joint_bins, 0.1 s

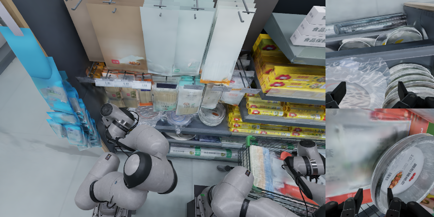R joints 52 -65 -111 -117 -108 105 6, 165 -919 46, -33 -45 -83, -14 -85 51, 46. L joints 71 -51 -81 -158 -91 134 -112, 439 306 149, 37 -5 -93, 14 99 0, 89. Camera -135 24 1196, 55 2 -83, 8 -100 3

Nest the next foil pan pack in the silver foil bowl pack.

127 131 133 124 132 126 129 130 128 128 128 128 128 128 128 255
